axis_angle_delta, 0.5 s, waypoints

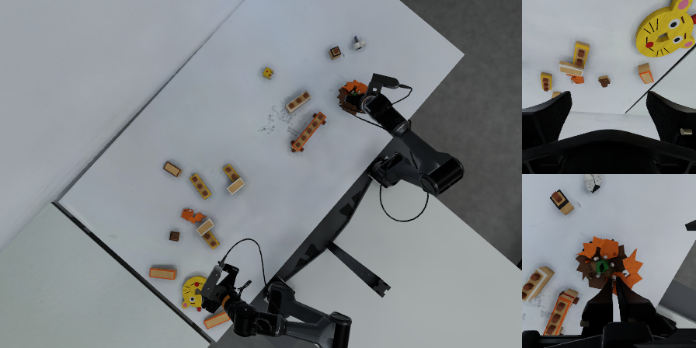R 222 -399 103, 12 -23 -96, -88 -47 0, 6. L 213 368 170, 56 11 -82, -19 98 0, 100. Camera 284 52 1340, 3 -3 -100, -75 -66 0

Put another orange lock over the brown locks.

right position: 0.8 0.4 -1.2; rotation: 0.67 0.75 -0.04 0.6; gripper: 0.0
left gripper: 10.0
